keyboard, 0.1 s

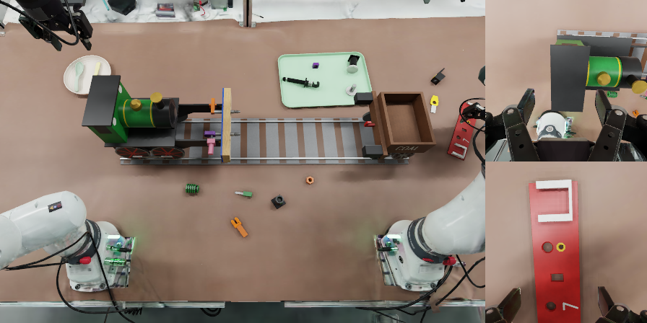R 875 995 513, -2 100 2, 88 2 -48, 86. L -438 583 536, -1 100 -1, 100 1 4, 70. Camera 1039, -1 94 35, 100 1 0

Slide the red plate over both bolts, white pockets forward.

L> x1
